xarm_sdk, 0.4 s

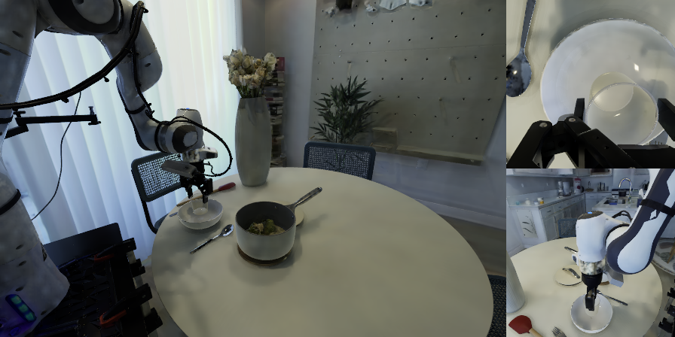R 478 222 109, -1 0 -100, -43 90 1, 68. Camera 188 -584 584, 52 76 -39, 82 -57 -2
arm.set_servo_cartesian([477.7, 221.6, 109.4, 179.6, -0.7, -154.7])
arm.set_gripper_position(693)

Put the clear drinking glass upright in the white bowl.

arm.set_servo_cartesian([483.8, 224.6, 75.2, 179.7, -0.3, -155.0])
arm.set_gripper_position(687)
